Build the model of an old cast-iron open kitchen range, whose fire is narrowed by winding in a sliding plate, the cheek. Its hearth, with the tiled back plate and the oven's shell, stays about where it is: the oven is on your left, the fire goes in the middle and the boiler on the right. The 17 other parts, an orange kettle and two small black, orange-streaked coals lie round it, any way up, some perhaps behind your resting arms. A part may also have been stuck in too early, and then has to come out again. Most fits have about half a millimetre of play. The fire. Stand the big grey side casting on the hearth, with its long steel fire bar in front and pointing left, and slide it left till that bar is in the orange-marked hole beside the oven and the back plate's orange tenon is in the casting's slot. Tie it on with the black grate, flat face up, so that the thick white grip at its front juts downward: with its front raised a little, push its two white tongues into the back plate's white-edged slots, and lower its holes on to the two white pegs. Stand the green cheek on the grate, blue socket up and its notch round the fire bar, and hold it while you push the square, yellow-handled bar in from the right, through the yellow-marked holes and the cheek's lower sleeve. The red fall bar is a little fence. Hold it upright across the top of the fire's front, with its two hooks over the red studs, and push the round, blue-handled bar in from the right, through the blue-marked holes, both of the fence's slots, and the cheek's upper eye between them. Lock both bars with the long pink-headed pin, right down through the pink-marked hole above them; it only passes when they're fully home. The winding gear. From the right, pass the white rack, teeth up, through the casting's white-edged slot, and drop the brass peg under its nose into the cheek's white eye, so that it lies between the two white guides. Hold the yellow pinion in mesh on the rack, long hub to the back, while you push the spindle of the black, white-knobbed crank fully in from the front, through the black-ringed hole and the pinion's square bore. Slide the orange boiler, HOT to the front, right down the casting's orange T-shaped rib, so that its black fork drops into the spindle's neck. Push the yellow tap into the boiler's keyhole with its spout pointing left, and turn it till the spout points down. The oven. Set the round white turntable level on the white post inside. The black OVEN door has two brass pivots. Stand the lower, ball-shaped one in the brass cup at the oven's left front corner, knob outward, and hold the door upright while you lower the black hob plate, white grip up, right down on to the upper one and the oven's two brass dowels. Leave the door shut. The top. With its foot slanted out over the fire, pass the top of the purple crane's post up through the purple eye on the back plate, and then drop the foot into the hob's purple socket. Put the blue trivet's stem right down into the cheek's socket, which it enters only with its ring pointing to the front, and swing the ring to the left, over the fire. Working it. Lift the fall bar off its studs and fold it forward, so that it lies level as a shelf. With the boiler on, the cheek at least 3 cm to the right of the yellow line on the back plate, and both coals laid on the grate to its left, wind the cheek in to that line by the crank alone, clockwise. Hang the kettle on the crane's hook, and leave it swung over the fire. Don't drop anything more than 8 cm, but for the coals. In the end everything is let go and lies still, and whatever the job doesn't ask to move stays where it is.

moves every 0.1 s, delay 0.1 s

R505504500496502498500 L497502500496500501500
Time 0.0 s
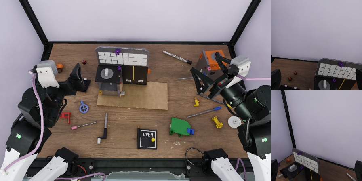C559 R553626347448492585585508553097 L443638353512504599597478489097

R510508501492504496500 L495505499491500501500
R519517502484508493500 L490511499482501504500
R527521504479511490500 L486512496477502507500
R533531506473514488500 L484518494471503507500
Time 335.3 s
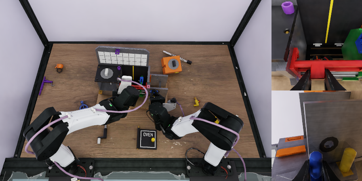C559 R523721377490525596499597474014 L490713377511551585599497489016

R506499504501506500500
R508499504501506500500
R509499504501506501500
R508499504501506501500
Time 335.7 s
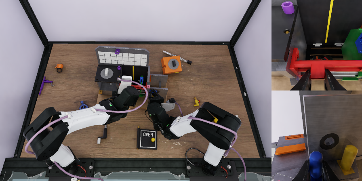C559 R521721377491525596499597475014 L490713377511551585599497489016

R508499504501506501500
R508499504501506501500
R508499504501506501500
R508499504501506501500
R508499504501505501500
R508499504501505501500
R508499503501505501500
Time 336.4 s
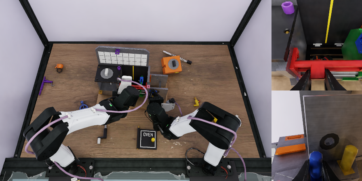C559 R521721377491524597498597475014 L490713377511551585599497489016

R508499503501505501500
R508499504500505501500
R508499504500505501500
R508499503500505501500
R508501502500503499500 L507501498499503499490
R507503500499502497500 L513502496498506497490
R507503500499502497514 L513502496498506497516
R507503500499502497508 L513502496498505497516
R507504500499502497505 L512502497498505497514
R508506500498502496500 L513501498498505496500
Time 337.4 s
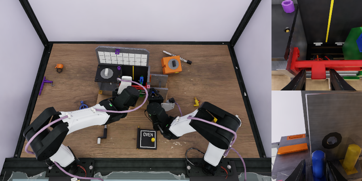C559 R521720377491523597497597476023 L490713377511552585599498489030

R508507499498502496500 L513499499499505496500
R509507499498502496500 L514499499499505495500
R509507499498502496500 L514498499499505495500
R509502495499502497500 L508500493499504497500
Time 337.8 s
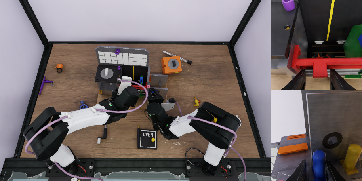C559 R521720377491523597497597476022 L490714376510553584599498489030

R509498491500502498500 L501502487498503499500
R511494472499502498500 L497491465498502499500
R515491454499503497500 L496480445498503499500
R521485452502498491500 L478483432496500497500
